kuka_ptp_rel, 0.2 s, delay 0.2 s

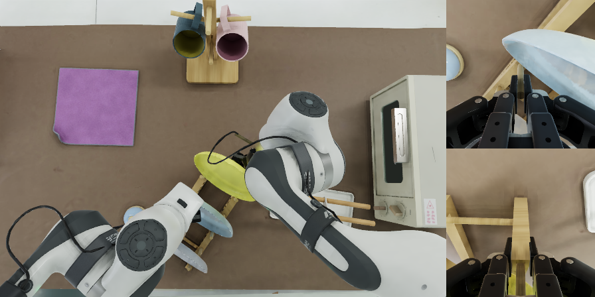R joints 1 17 26 -112 17 113 51, 443 -88 79, -38 22 -90, -52 -86 0, 19. L joints -42 -9 -5 -137 0 130 -48, 357 92 111, 2 0 -100, 9 -100 0, 9. Camera 436 -18 875, 12 -1 -99, 0 -100 1

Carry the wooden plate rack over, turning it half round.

R: PTP_REL {A1 0.10, A2 0.10, A3 0.02, A4 0.19, A5 -0.09, A6 -0.19, A7 0.06}
R: GRIP(45.9)
L: PTP_REL {A1 -0.02, A2 -0.08, A3 0.07, A4 0.02, A5 -0.20, A6 -0.26, A7 0.44}
L: GRIP(37.9)
